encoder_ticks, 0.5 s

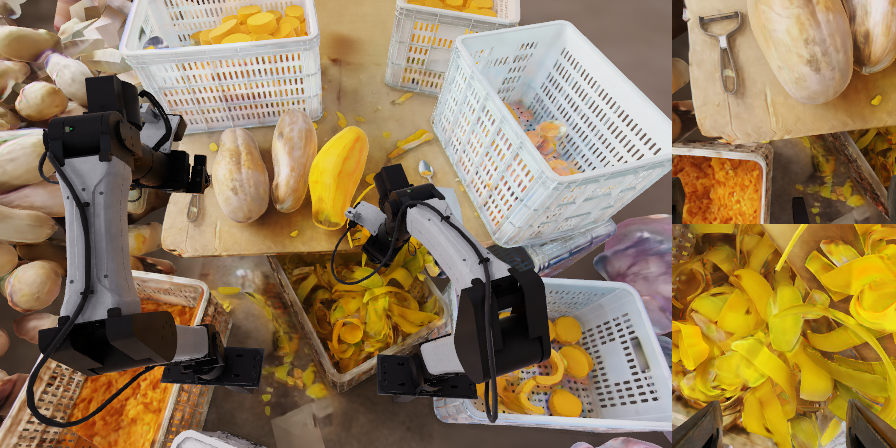R joints 19 81 59 -57 -6 -38, 251 -123 476, 13 16 -98, 84 -54 3, 61. L joints 13 78 97 -84 7 12, 276 274 672, 44 -2 -90, -1 -100 1, 98. Camera -126 -32 1214, 51 1 -86, 5 -100 1
2269,2974,2715,1400,1979,1619,61,2200,2933,3157,1091,2129,2188,98

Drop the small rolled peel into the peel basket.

2146,3159,2867,1428,1888,1436,62,2200,2933,3157,1091,2129,2188,98
